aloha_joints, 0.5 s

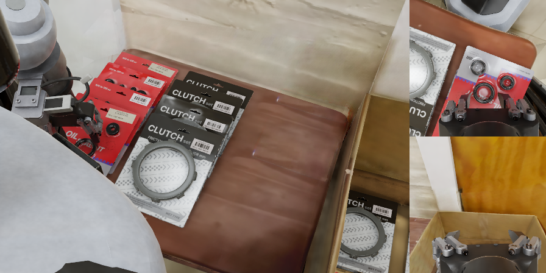R joints -8 -34 -19 110 93 -31 -39, 417 -441 323, 76 32 -57, 39 -92 0, 90. L joints 104 17 -58 -144 10 15 67, 253 238 30, 13 3 -99, -60 80 -6, 51. Camera -19 -247 731, 48 37 -80, 62 -79 0
[1.808, 0.294, -1.009, -2.517, 0.167, 0.262, 1.173, 0.57, -0.138, -0.593, -0.328, 1.923, 1.617, -0.549, -0.677, 1.00]

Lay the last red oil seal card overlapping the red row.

[1.692, 0.281, -1.104, -2.454, -0.077, 0.132, 1.313, 0.58, -0.138, -0.593, -0.328, 1.923, 1.617, -0.549, -0.677, 1.00]
